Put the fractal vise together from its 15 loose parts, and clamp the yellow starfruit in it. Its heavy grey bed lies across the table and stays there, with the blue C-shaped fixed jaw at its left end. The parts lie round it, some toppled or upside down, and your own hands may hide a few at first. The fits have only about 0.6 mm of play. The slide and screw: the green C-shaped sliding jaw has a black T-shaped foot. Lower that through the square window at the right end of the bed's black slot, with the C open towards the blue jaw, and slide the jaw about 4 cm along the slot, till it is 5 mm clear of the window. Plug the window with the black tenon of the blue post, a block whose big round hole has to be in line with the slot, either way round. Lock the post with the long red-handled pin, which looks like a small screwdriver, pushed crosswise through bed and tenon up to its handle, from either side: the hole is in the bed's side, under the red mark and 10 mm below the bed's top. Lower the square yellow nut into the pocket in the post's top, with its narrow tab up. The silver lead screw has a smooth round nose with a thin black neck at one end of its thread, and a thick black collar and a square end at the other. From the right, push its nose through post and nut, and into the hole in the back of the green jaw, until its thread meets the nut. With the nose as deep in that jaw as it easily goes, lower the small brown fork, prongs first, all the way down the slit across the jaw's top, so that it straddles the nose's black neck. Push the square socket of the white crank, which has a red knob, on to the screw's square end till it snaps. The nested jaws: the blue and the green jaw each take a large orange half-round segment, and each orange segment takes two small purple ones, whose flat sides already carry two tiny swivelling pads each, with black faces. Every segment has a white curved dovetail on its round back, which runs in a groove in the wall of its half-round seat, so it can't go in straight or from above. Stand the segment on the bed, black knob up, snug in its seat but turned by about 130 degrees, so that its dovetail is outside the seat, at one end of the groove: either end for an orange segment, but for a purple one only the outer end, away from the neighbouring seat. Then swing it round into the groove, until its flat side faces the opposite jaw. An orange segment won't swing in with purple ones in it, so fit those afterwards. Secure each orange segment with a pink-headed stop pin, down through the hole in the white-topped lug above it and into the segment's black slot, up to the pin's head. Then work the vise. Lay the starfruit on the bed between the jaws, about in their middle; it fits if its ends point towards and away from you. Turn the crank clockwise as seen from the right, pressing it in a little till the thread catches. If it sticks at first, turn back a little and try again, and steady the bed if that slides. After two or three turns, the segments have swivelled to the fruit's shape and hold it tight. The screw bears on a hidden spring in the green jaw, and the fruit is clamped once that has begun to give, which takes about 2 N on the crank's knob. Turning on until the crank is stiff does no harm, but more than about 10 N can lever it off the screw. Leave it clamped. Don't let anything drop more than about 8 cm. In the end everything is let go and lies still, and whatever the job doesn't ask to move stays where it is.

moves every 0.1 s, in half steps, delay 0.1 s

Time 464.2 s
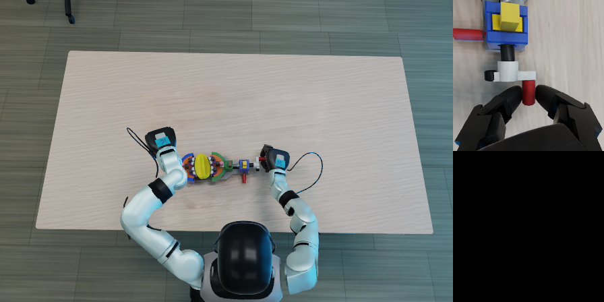C572 R541788340466591524497473596015e564738278 L459734332499600501482499598021e448699276

R501512496
R500514494
R500514494
R501518490
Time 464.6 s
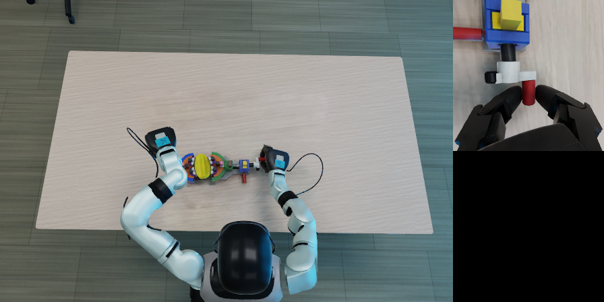C572 R541789340465590525496472596015e562739278 L459734332499600501482499598021e448699276

R500518487
R500516487
R499512492
R499510492
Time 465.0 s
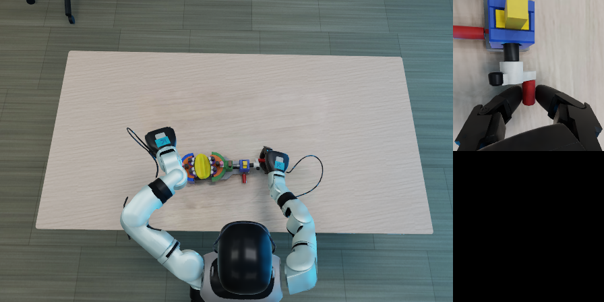C572 R541790339465590526497472596015e561740277 L459734332499600501482499598021e448699276

R501508493
R500508494
R500508494
R500508494
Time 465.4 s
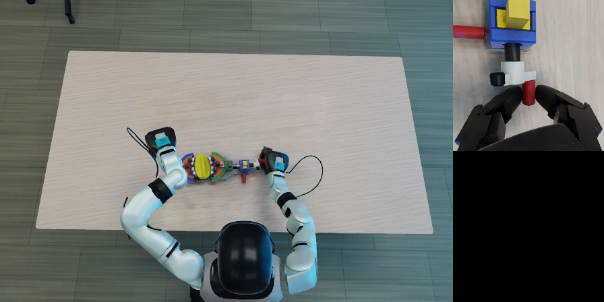C572 R541790339466590525497472596015e561740277 L459734332499600501482499598021e448699276

R500504494
R500504497
hold
hold
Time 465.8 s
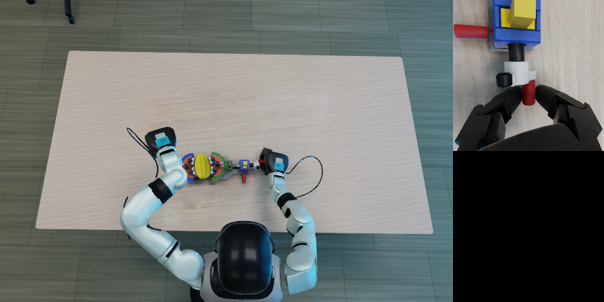C572 R541791338466591524496473596015e561740277 L459734332499600501482499598021e448699276

hold
hold
R500502497
R499506492
R498506490
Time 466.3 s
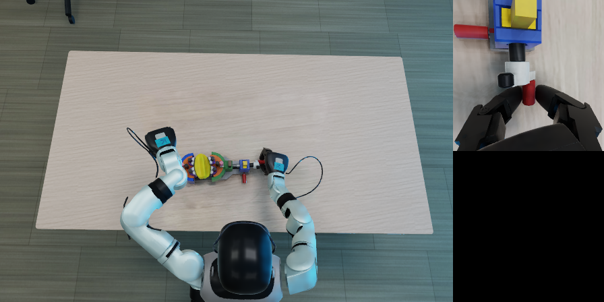C572 R541792338466591525496473596015e561740277 L459734332499600501482499598021e448699276

R499506489
R499508486
R499508483
R497506482
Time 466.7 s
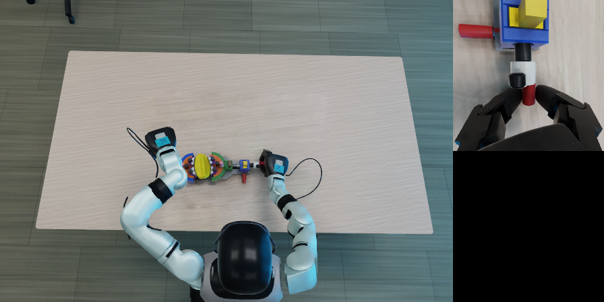C572 R541792337466591525496472596015e563741276 L459734332499600501482499598021e448699276

R497506479
R496506478
R496504478
R500500500500500500490
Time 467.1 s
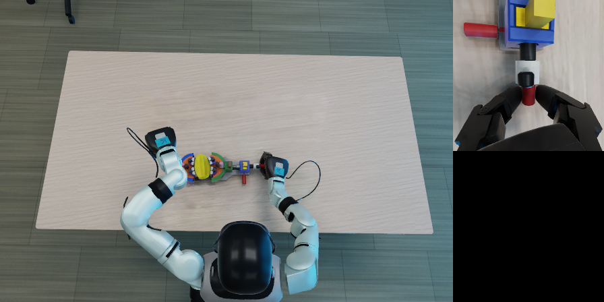C572 R541792334466591526496471596015e565741275 L459734332499600501482499598021e448699276

R500500500
hold
hold
hold
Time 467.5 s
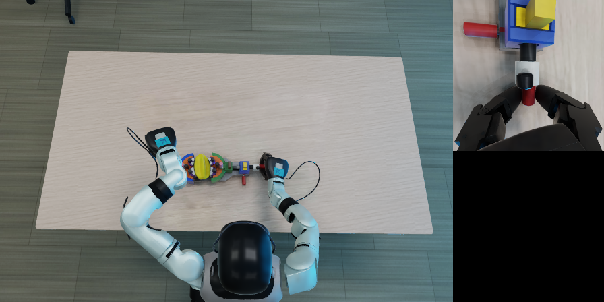C572 R541792334466591525496472596015e565741274 L459734332499600501482499598021e448699276

hold
R501500498500500500523
R502500501500500500523
R500500500500500500516
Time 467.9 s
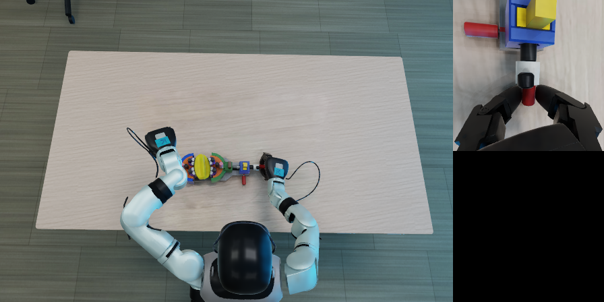C572 R540792334465590525495472596018e565741274 L459734332499600501482499598021e448699276

R519502503501506496512
R523500504501506493509
R515498505501504496507
R507498504501502498506
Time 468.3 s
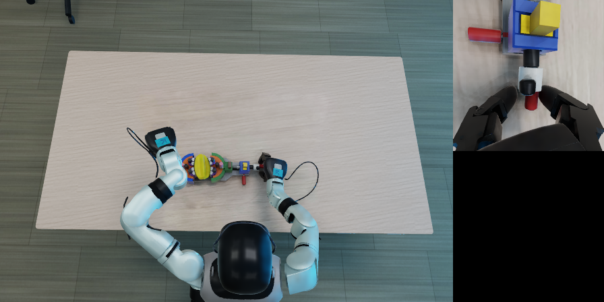C572 R540793333466591525496472596027e565742274 L459734332499600501482499598021e448699276

R502498504502500501506
R502498504502500501505
R502498501500500500505
R499498502500500500505
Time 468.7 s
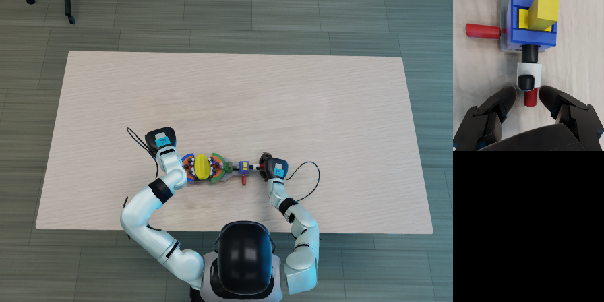C572 R541793334465590525496472596028e565742274 L459734332499600501482499598021e448699276

R500494500500500500505
R504490498500500500505
R509476492500500500505
R515466486499500502505
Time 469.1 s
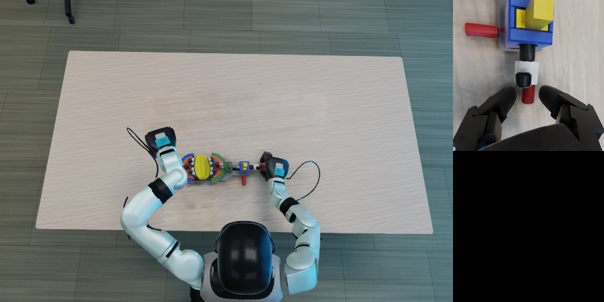C572 R541791334466590526496471596028e567741274 L459734332499600501482499598021e448699276

R528452479496496499505
R541444477494494495505
R565438471489484485505
R583436466484476478505
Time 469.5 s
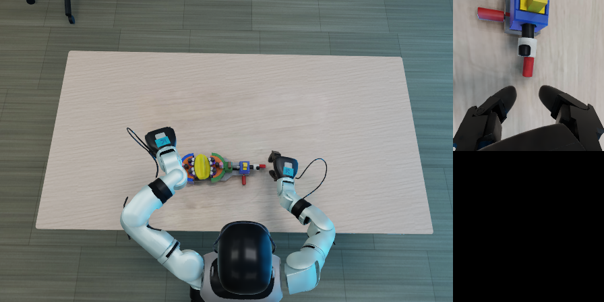C572 R550782332470592524492472596028e578735272 L459734332499600501482499598021e448699276

R602434464482470472505
R601432463481464470505
R602434464481466470505
R599438464481466470505
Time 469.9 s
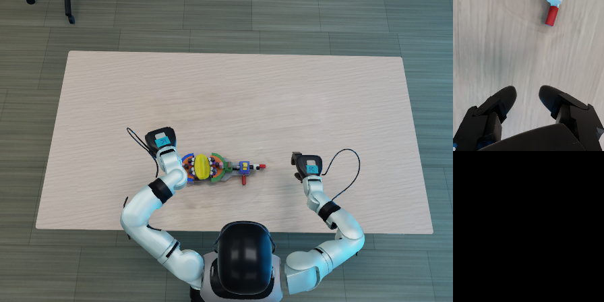C572 R571769326486598512473485595028e592720266 L459734332499600501482499598021e448699276

R573456473484474478505
R555470482489482485505
R532484491495494493500
R518490497
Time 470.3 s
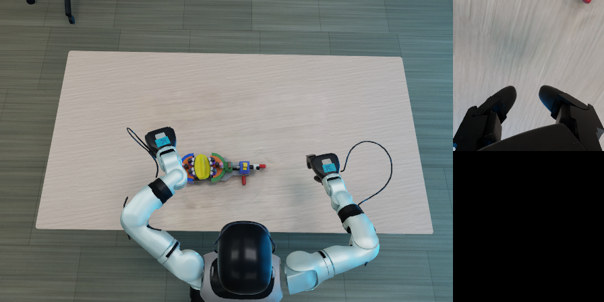C572 R583762322498600502457498590028e596710262 L459734332499600501482499598021e448699276

R510496501
R509496502
R509496502
R507496501
R507496501
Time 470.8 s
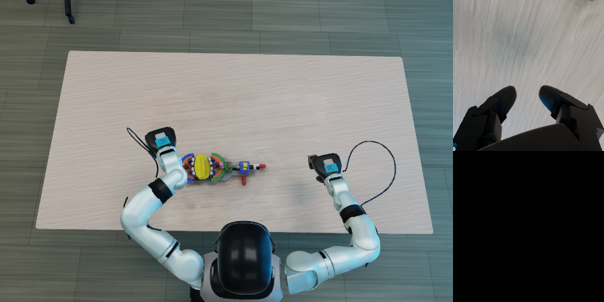C572 R583761322499600502457498590028e596710261 L459734332499600501482499598021e448699276

R506498500
hold
hold
hold
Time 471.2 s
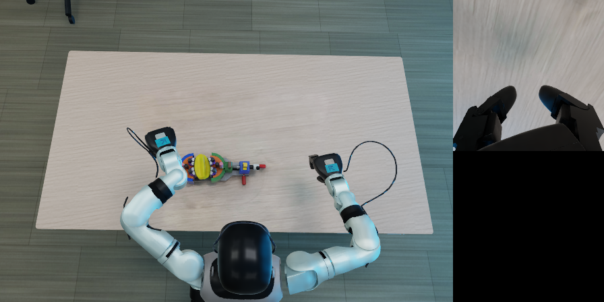C572 R584761322499600502457498590028e596709261 L459734332499600501482499598021e448699276

hold
hold
hold
hold
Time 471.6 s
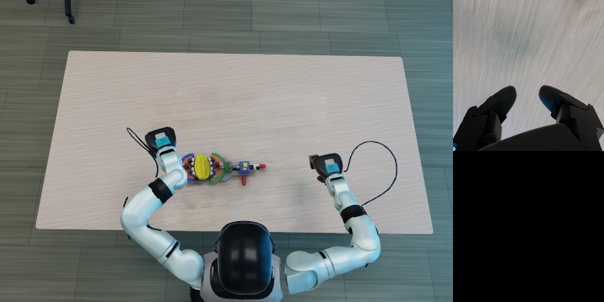C572 R584761322499600502457498590028e596709261 L459734332499600501482499598021e448699276

hold
hold
hold
hold
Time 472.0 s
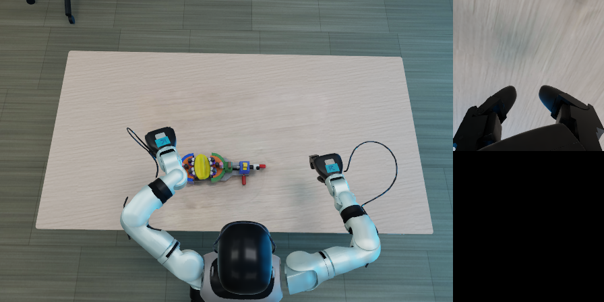C572 R584761322499600502457498590028e596709261 L459734332499600501482499598021e448699276

hold
hold
hold
hold
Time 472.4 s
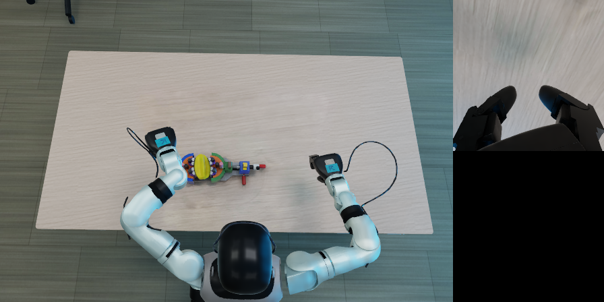C572 R584761322499600502458498591028e596709261 L459734332499600501482499598021e448699276

done
